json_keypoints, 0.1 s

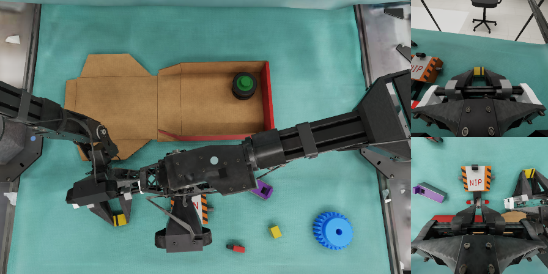R -104 39 86, -1 2 -100, -4 100 2, 12. L -182 190 15, -83 -17 -53, -21 98 1, 26. Camera -140 10 680, 21 -2 -98, -1 -100 2
{"right": {"points": [-102.6, 36.4, 205.8, -103.4, 23.0, 85.5, -104.6, 54.5, 86.2]}, "left": {"points": [-82.8, 209.9, 79.0, -187.0, 212.1, 15.2, -177.5, 167.3, 14.7]}}

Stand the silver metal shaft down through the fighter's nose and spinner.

{"right": {"points": [-102.5, 36.2, 205.8, -103.6, 28.6, 85.7, -104.4, 48.6, 86.1]}, "left": {"points": [-83.5, 206.9, 80.3, -186.0, 202.0, 15.8, -179.1, 169.0, 16.1]}}
